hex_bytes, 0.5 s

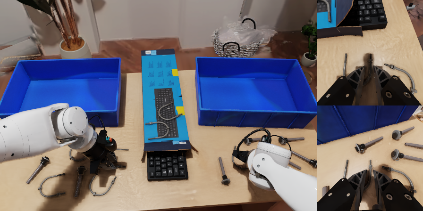R 314 784 385, 20 85 49, 92 0 -38, 19. L -149 784 375, 41 91 -2, -7 1 -100, 18. Camera 796, 0 78 62, 100 0 0

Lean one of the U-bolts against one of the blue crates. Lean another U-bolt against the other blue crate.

8047FD7EC801801800C748028057F3800800800CA1
